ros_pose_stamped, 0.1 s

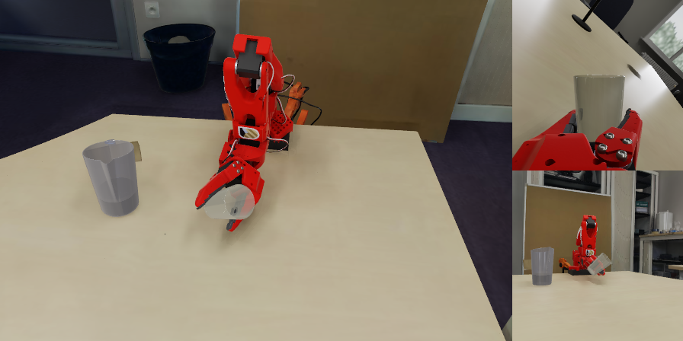R 254 -39 50, 97 -12 -19, 4 -77 64, 44. Camera 686 35 483, -78 -5 -63, -9 100 3
pose: {position: {x: 0.2538, y: -0.0390, z: 0.0504}, orientation: {x: 0.738, y: 0.227, z: 0.581, w: 0.257}}
gripper: {position: 0.0437}

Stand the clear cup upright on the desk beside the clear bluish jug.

pose: {position: {x: 0.2554, y: -0.0392, z: 0.0538}, orientation: {x: 0.758, y: 0.088, z: 0.630, w: 0.145}}
gripper: {position: 0.0224}
